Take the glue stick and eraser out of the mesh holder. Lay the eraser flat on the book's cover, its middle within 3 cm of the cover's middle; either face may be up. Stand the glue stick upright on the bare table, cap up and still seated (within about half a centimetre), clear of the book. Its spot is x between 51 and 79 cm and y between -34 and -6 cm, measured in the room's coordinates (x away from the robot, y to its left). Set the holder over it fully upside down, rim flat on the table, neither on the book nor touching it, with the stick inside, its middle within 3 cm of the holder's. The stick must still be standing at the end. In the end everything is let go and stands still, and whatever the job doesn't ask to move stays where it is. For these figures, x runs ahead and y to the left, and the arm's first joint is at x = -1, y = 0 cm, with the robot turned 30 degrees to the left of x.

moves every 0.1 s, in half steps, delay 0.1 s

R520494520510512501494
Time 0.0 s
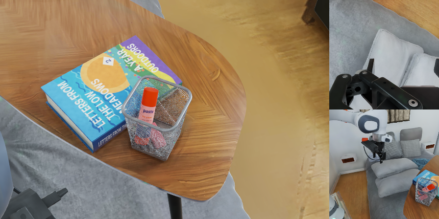C553 R440656298490598481430480432088e516572214

R542488542518526500494
R565484560526538500490
R579478563532544501495
R583476562534546503490
R583474558534546503495
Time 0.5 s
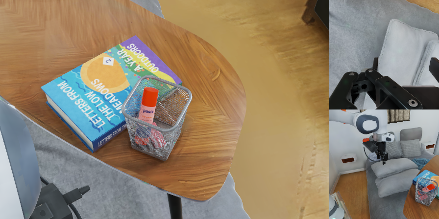C553 R447654308488599494420487442076e519572211

R581476556534546501490
R581478556534546501495
R579478557534546501489
R577480555534546501494
R575480555534546501490
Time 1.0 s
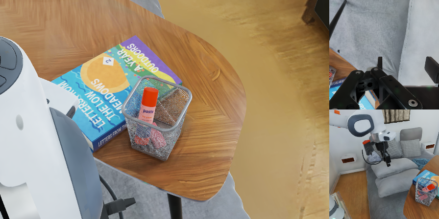C553 R461650321488598517406495465063e523573203

R574482553536546499495
R572482551536546499489
R570484549534546499493
R568486546534546501489
R566486546534546501495
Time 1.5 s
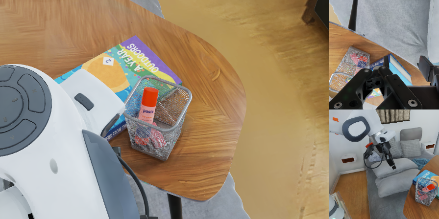C553 R473647333496592539400499492049e522574198

R566488546532544501491
R566488546532542501494
R570492551526536500500
R573496557522528500500
R565500554516522499500
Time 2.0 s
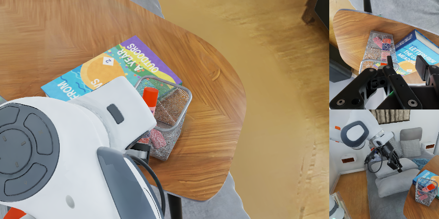C553 R485645342507583555402497517039e517574196

R567508560516522499500
R561514562516522499500
R557514561516522499500
R538512546512516499500
R532508541510514499500
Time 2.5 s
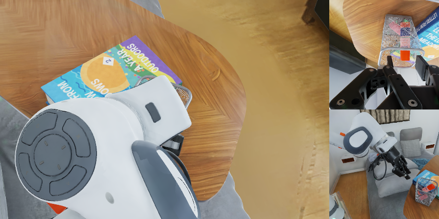C553 R497647351515578561405495529039e513573200

R527504539510512499500
R527502539510512499500
R525502536508510499500
R521502532508510499500
R519500530508508499500
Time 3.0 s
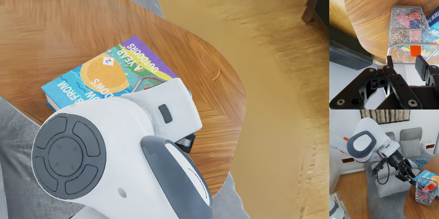C553 R502649356519575564407494536039e511572205

R518500528506508501500
R516500528506506501500
R516498528506506499500
R512498523506506499500
R508496519504504498500
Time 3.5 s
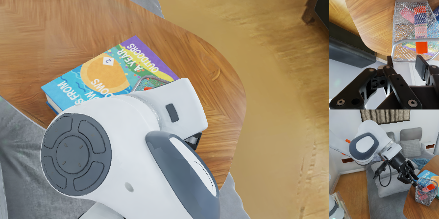C553 R505650359522573565408493539039e510572207

R505496516
R503494514
R503494512
R503494512
R503496510
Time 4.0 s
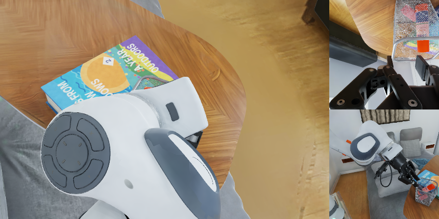C553 R506650360523573565409493540039e510572209

R501498508
R500500504
hold
hold
hold
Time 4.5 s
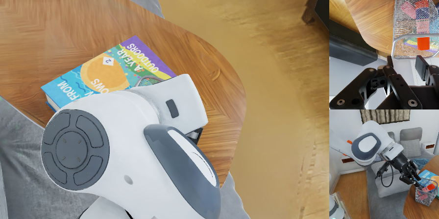C553 R506650361523572565409493540039e509572210

hold
R513520509
R526540520500502500500
R531556531
R529560537
R519548536
R511536535
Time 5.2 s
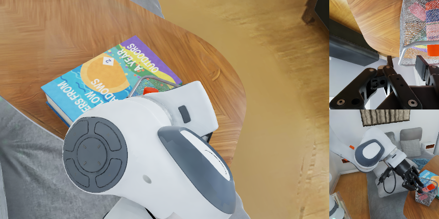C553 R511657364524572565409493541039e510572216

R505526533
R503522528
R502518524
R502516520
R502514518
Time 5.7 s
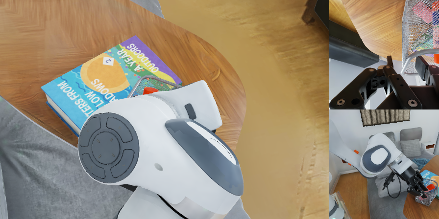C553 R512662369524572565409493541039e511572223

R503512516
R503512516
R503510512
R501506510502500500460
R499502506502500500460
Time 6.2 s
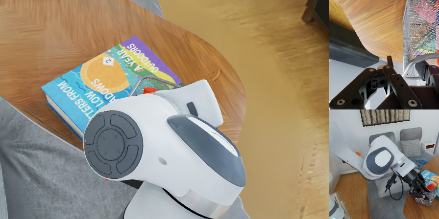C553 R513664371524572565409493541038e511573227

R498500504500500500463
R498498502500500500472
R498498502500500500481
R500500500500500500490
R502504498
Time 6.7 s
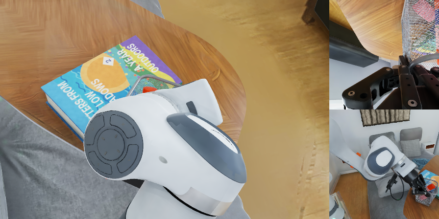C553 R513664372523571566409492541003e511573228

R502504498
R502504498
R502504498
R502504498
R502504498
R502504498
R502504498
R502504498
R502504498
R502504498
R502504498
R502502498
R502502498
R502502498
R502502498
R500502498
R500502498
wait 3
R501490490488504505497
R501488488485504507497
R498472478473506512497
R494470473466508519497
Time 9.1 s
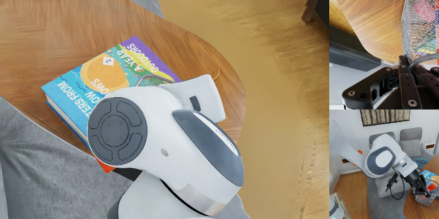C553 R513664372523575562411491544003e511573228

R491470471462510525497
R486470475461510527497
R486470481463510529497
R487472487465512531497
R486472495467514533497
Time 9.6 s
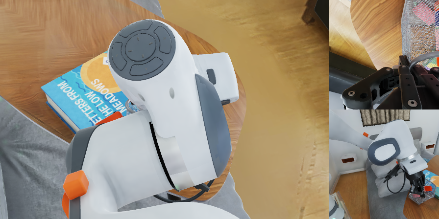C553 R514664365516592537417492556003e511573227

R488474503467514535497
R487474507467514535497
R487476509467514535497
R487478511467516535497
R489484513469516535497
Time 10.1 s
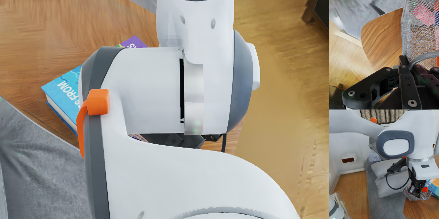C553 R514665359500599510427493568003e513574235

R493486515468514537497
R496492518470514539497
R498496520472514542497
R500500522472514544497
R500504522474514544497
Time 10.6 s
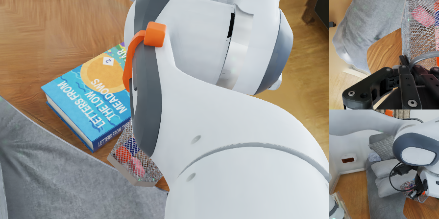C553 R514668356479597487436496577003e516579248

R502506524474514544497
R502506526474514544497
R501504528474514544497
R503502530474514544497
R505502533474512544497
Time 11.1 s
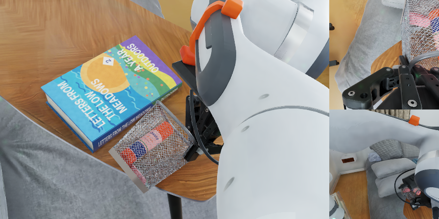C553 R515674354453583470446500584003e522588261

R507500533476510540497
R507496535485508531497
R505490537487506529497
R503484536487504529497
R503480536487502529497
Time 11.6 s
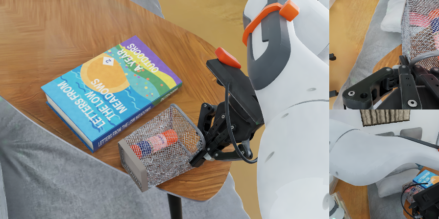C553 R517679354435565460450503586003e530601273

R507482539483504531497
R508482541481504534497
R508482541483504531497
R506484541490504519497
R503484536497504510497
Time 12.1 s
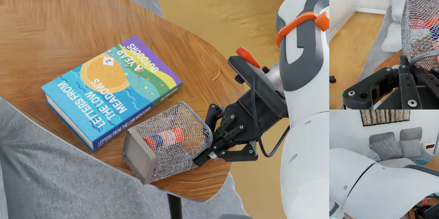C553 R518679355424545453449504586003e537615281

R499482534
R493480532
R491478527502504496497
R492478525
R494480520
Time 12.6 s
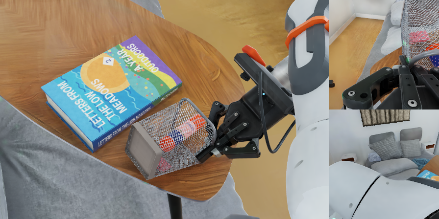C553 R519679358423542453449503586003e540621284

R495486512
R497494506
hold
R498504500
R500504498
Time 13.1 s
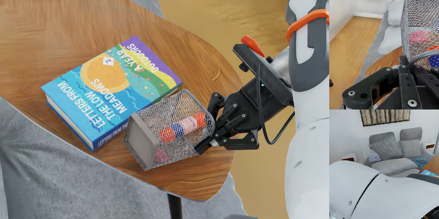C553 R518676360423544454450503587003e540622284

hold
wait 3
R480498482502500498497
R459496468504500496497
R438496452507500493497
R427494441509502491497
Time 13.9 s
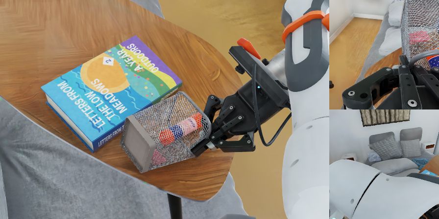C553 R515677359423543453450504586003e538620284

R423484437511502489497
R426474435511502489497
R437442466513506487497
R448416495515510485497
R453422530516514483497
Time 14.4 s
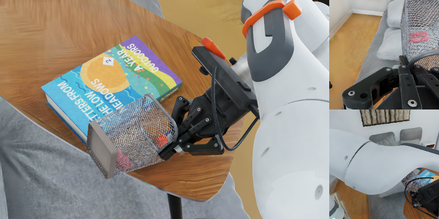C553 R502671354425548455450503587003e530605277

R455440550512516483497
R456464562509514485497
R455490574507512487497
R454506584507512487497
R455518592507512489497
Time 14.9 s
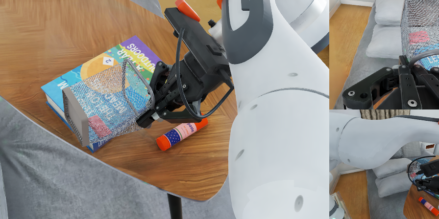C553 R493659363427557464456501590003e525600274

R469520574505510490497
R474526570505508492497
R478526566505508492497
R480524564507508493497
R478522560507508493497
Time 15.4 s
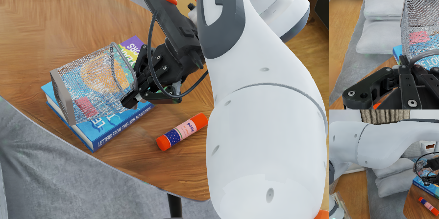C553 R486661374428562468460501592003e523606280

R481518553507506493497
R488522539505506494497
R495524530504504496497
R500528522504504496497
R502530518504504496497
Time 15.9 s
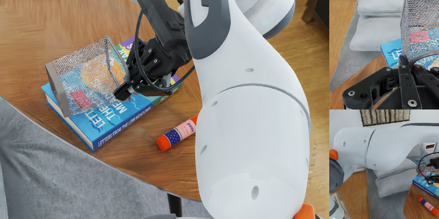C553 R483664379429564470462501592003e521610283

R501530516504504496497
R501530514505502494497
R501526512505502494497
R501522510504502496497
R503518508504502496497
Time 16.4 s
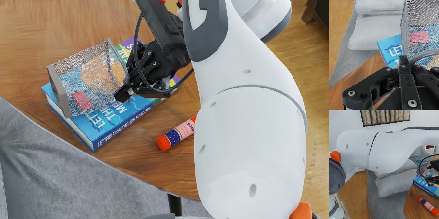C553 R483666381429564471463501593003e521611284

R505516509504500496497
R505516507504500496497
R505516507504500496497
R505514507
R504512502
R502508498
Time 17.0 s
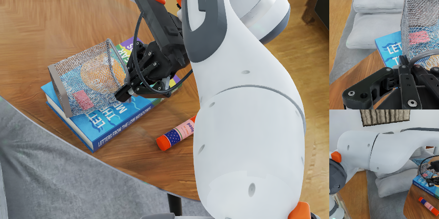C553 R483668382429565472464500593003e521612284

R502504498
hold
hold
hold
hold
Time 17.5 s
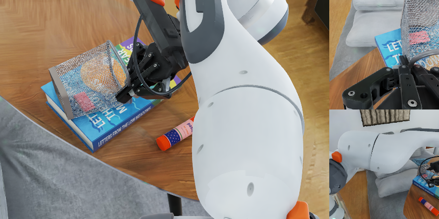C553 R483669382430566472463500593003e521612284

hold
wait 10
R500498498500500500534
R500498498500500500534
R500498498500500500532
R500500498500500500524
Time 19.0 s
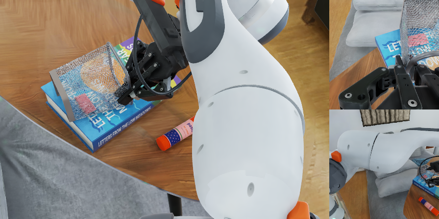C553 R483668382430566472463500593017e521612284

R500504500500500500515
R500504500500500500507
R500504500
hold
hold
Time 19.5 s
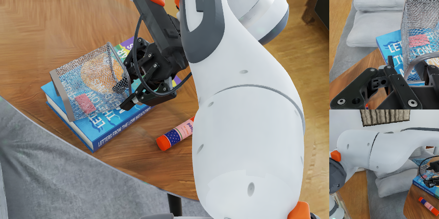C553 R483668381430565472463500593037e521611283

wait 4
R519484508503502488500
R537468515508502477500
R553460517513498467500
R559456517515496463500
R559476509518490461508
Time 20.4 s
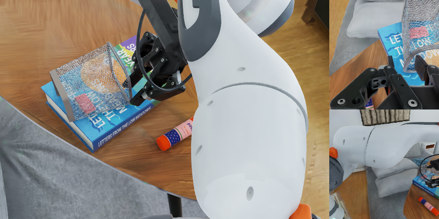C553 R489665383437574475462499593037e520609282

R558496499517484463508
R559514493517478463513
R557524489517476465506
R558530483517476467508
R554530481515478471500
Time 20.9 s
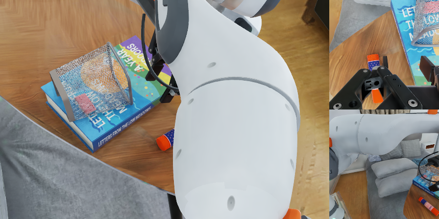C553 R501665383459589480452498588052e517604279

R546524478512480477500
R538522477510484481500
R530520481507488485500
R524518482505490488500
R517516486505492490500
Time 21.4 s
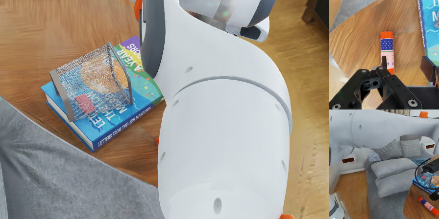C553 R510669381475595484443499582055e514598274

R513514489505492492500
R511512491503494492500
R511512491503494492500
R511512493503494492500
R507508495503494494500
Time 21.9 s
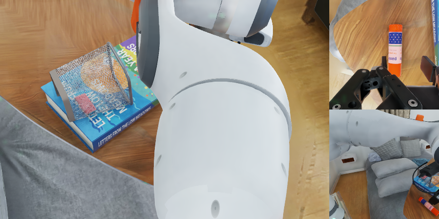C553 R514671379480597485440500580055e514595271

R500504496
R498502498
hold
hold
hold
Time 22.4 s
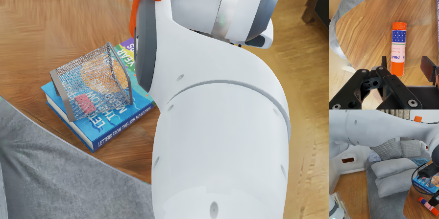C553 R515672379482597486438500579055e513594270

hold
hold
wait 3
R502520500493504511500
R502540498484506521500
R502556498482508524500
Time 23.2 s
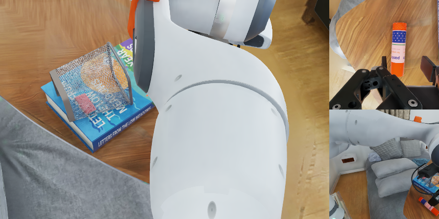C553 R515673378482597485438501579055e513594270

R502562502484506525500
R499552510488504519500
R493538511491502515500
R487526511493500511500
R485518511495500510500
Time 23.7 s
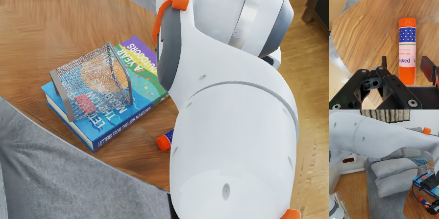C553 R517683377473594479441501581055e516599275

R487516511497500510500
R487516511497502508500
R489514511497502508500
R489516511497502508500
R489518513499502508500
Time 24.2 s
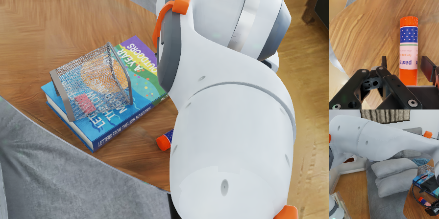C553 R516686377473594478440502580055e516600276

R489514513499502508460
R489510513499502508460
R489506513501502508460
R491504515501502508460
R491504515501502508466
